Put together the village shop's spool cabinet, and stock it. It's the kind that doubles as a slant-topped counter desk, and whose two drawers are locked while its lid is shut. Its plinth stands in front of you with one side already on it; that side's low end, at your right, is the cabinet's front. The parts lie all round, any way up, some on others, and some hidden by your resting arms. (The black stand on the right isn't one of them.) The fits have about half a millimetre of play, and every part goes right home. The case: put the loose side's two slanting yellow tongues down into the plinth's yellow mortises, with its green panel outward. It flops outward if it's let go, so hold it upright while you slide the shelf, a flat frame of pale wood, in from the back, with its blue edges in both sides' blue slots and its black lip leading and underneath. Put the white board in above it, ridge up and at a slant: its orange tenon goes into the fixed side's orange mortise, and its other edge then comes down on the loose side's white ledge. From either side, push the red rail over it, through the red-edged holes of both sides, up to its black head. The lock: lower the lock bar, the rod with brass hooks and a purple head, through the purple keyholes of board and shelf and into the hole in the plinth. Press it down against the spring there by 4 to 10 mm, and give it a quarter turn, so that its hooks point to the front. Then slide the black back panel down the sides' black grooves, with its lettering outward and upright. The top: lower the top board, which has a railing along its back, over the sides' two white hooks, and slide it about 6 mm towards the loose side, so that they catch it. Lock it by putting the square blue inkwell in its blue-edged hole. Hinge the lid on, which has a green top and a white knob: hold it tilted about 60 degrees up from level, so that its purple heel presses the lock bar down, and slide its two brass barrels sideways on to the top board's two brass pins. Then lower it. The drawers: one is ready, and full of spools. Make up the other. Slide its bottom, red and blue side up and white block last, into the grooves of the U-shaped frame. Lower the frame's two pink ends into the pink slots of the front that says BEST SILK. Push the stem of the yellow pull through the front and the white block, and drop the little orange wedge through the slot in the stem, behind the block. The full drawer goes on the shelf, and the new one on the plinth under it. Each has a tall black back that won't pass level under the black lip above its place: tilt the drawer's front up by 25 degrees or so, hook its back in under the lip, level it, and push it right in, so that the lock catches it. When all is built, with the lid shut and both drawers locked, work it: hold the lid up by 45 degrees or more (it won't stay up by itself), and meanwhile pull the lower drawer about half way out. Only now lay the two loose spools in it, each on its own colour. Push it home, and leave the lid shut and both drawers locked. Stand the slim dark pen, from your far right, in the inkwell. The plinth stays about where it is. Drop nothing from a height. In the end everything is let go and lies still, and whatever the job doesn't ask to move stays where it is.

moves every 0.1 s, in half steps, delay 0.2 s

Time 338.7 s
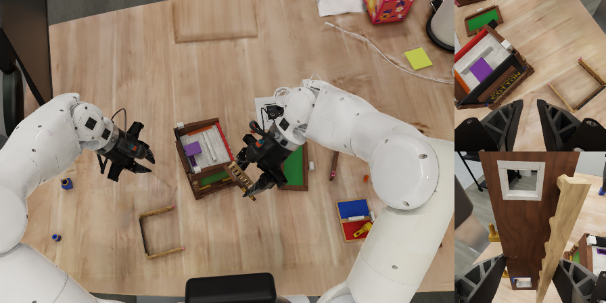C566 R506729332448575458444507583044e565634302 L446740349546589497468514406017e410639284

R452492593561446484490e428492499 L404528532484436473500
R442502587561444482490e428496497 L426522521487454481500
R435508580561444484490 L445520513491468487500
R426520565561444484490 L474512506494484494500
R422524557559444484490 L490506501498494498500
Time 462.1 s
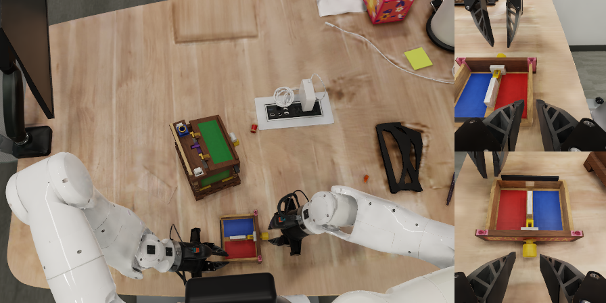C566 R528781313450587496494501600029e616687277 L497781297577564505506500400015e423665307

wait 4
R547498521515482479495 L465480516500498500500
R592498540531464458495 L430458532500496502500
R607494553535460450500 L416452559502492504500
R607492551533460450500 L419454573502492506500
R607492549535458452500 L419456581504492506500
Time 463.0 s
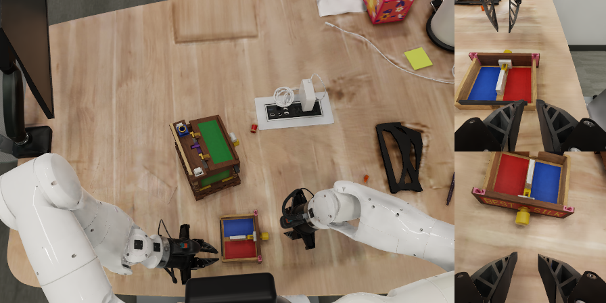C566 R541780319469595503476489596025e617685274 L488777299576565504507498400015e420658304

R605494547533458452500 L419458583506492506500
R607496543533460452500 L419460581504492506500
R605498545533460452500 L419460579502494506500
R608500539531462450500 L419460579504494506500e472476460
R608502541531460450500 L419460581504492506500e470484464
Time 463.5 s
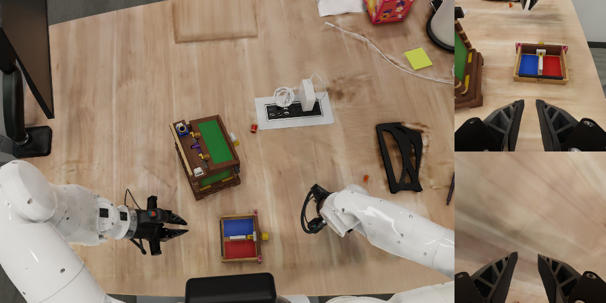C566 R567778332505596529437480575025e619683269 L470768315573568508513498401015e416645295

R600510534527464456500 L419460579502490504500
R596516530525468457500 L417462577502492506500
R565524522514480473500 L417464577502494506500
R539532513505492486500 L417462577502494506500
R517518511503496492500 L417464575502492506500
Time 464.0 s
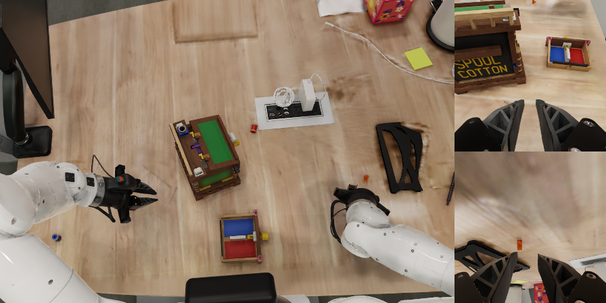C566 R594777346527573563409497542025e621685260 L448757335568572512519499402015e411642288

R506514498 L417466573502492506500
R502508496 L426470565500492506500
R502506496 L434474558500494506500
R502504496 L451482541
R502504496 L464488530500496502500
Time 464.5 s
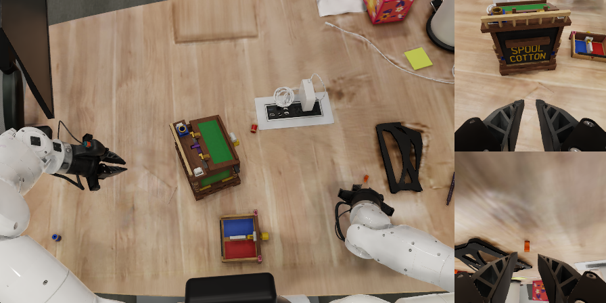C566 R597780348528570565408500540025e620685262 L430749351564575516524500403015e408644287

R502504496 L481496513
R502504496 L492500503
R500504496
R500504496
R500504498
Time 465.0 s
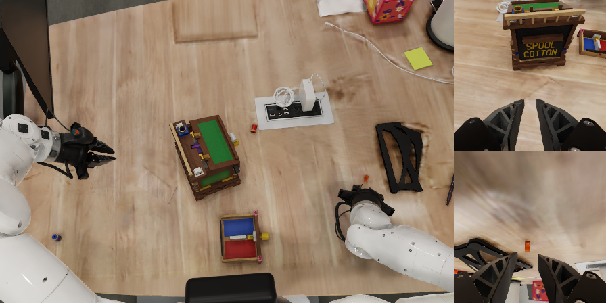C566 R597780348529570565408501540025e620685263 L422746357562577517527500404015e407647289

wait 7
R507518518
R516536535500498502500
R518538539
R516534531
R509526523
R507520518
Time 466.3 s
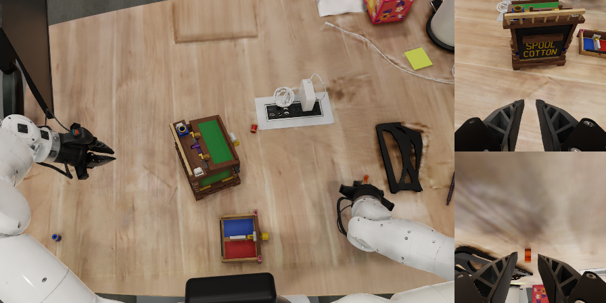C566 R600786354527571565408500539025e619685269 L422746357562577517527500404015e407647289

R503510510
R500502504
hold
hold
hold
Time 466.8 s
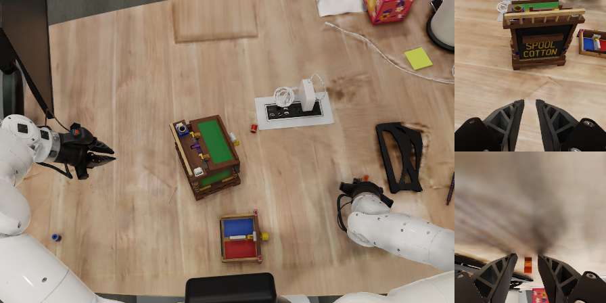C566 R601790357528571565408500539025e617686274 L422746357562577517527500404015e407647289

hold
R498498502502500500476
R500498502502500500476
R500500500500500500489
R498500500500500500492
R498500500500500500492
R500500500500500500492
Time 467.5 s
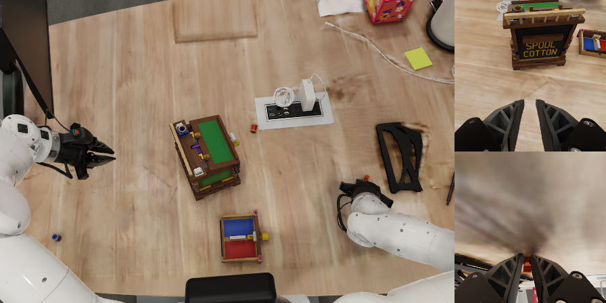C566 R601790357528570565408500539009e617686273 L422746357562577517527500404015e407647289

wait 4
R490466499502492504492 L541496481514520501515
R482432497501486508492 L583490459528540500515
R449424489507472518492 L605484449530548498509
R413432484510460529492 L605482451532548498500
R402450472506458530492 L603484450532546498500e502472474
R399454474508456529492 L604486446530546498500e484482467
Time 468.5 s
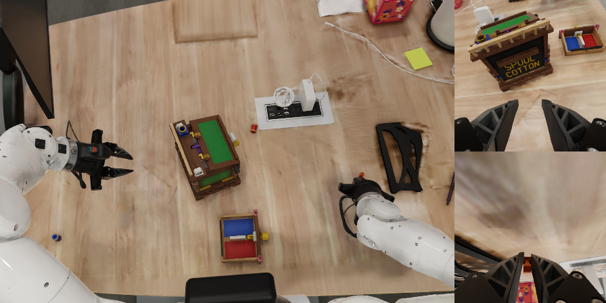C566 R592779355509571569403491522009e621685260 L438745350566573514500519402029e410641286

R398462471508454529492 L605480451532546494500
R398468469506454528492 L605482449532546496500
R398472467506454528492 L605484449532546496500e475506478
R396472469506454528492 L605486449530546496500e471514484
R398476469506454526492 L595488456528540494500
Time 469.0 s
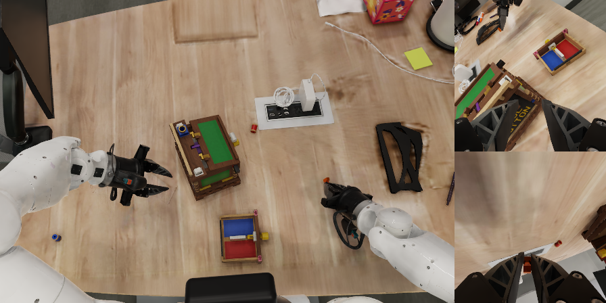C566 R563769347460563567409464479009e621685248 L463742337570571505460546421029e409637282

R394478469506454526492 L585494457524538496500
R394480465504452526492 L562504470514526497500
R392480465504450526492 L545512481508514499500
R392482467504452526492 L523512489502506500500
R390484465504452526492 L509504491
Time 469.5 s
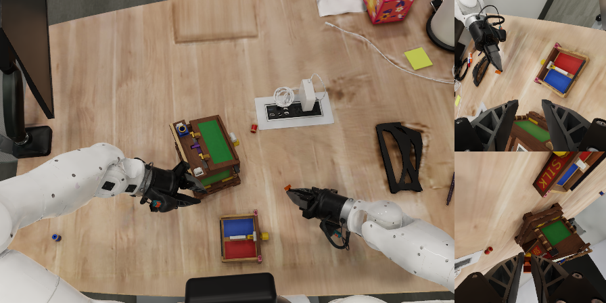C566 R535761339421543544439446442009e620685260 L483741328572569498440561448029e406640281

R390484463504450526492 L502500496
R390482463504450528492
R398482469504456524492
R408486470505460522492
R431488480505470516492
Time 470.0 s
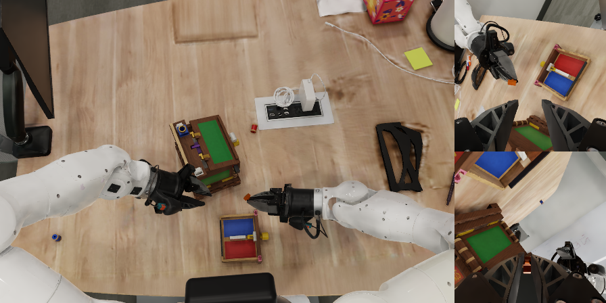C566 R511755331403520510480439423009e612687285 L485742327572569497440562449029e407641283

R451494487503478510492
R476496494502490506492
R490500499e496510502
hold
hold
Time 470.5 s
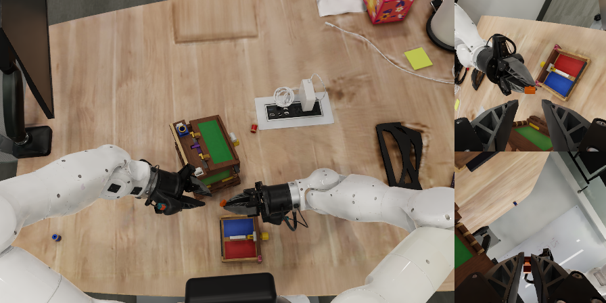C566 R495752326401507487507441420009e601692299 L485742327572569497439561449029e407641283

hold
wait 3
L520520499
L538538500500502498500
L540544495
L534540496
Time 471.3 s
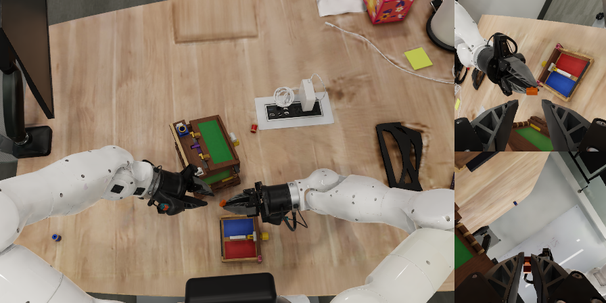C566 R495752326401507487506441420008e601693299 L488744327573568497440562450029e408641285

L526530496
L520522497
L510512501
L504504502
L502500504
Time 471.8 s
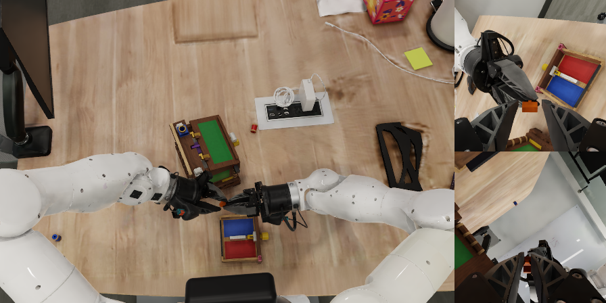C566 R495752326401507487506441420008e601693299 L495751326573568496440562450029e412646292

L500500504
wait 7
L502500502500500500471
L502500500500500500471
L500500500500500500483
L500500500500500500483
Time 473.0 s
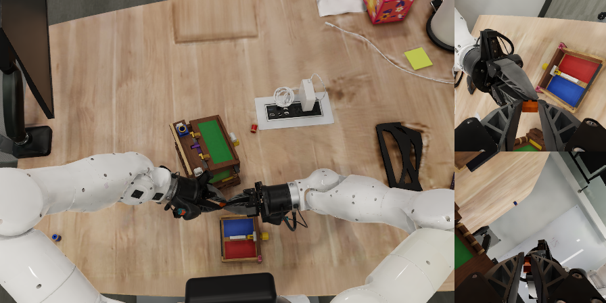C566 R495752326401507487506441420008e601693299 L495752327573568496439562450017e412646293

L500500500500500500483
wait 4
R500500500500500500514
R500500500500500500511
R500500500500500500508
hold
hold
hold
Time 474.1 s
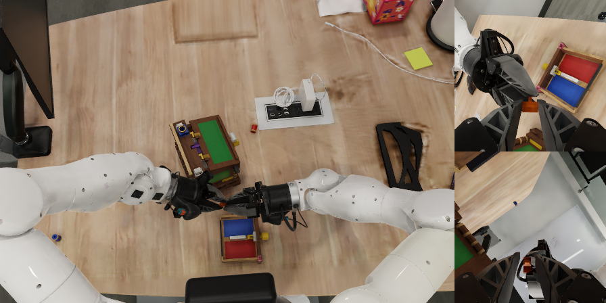C566 R495752326401507487506441420019e602693298 L495752327573568496440562450017e412646293

R530498504
R560496508
R567498512
R558498510
R530500506
R510502503
hold
